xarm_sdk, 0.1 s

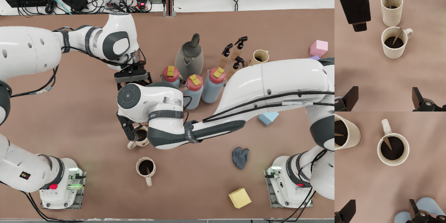R 182 73 204, 10 -13 -99, 88 48 3, 86. L 319 158 187, -44 -5 -89, -14 99 1, 85. Camera -89 8 1036, 36 2 -93, -1 -100 -2
right.set_servo_cartesian([182.1, 73.2, 204.3, 178.3, 9.2, 118.2])
right.set_gripper_position(849)
left.set_servo_cartesian([319.1, 158.1, 187.1, 179.3, -26.6, -171.8])
left.set_gripper_position(843)

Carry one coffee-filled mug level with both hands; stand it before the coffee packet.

right.set_servo_cartesian([162.2, 96.2, 199.9, 180.3, 13.1, 127.5])
right.set_gripper_position(848)
left.set_servo_cartesian([281.3, 164.7, 176.7, 180.0, -21.5, -181.1])
left.set_gripper_position(849)
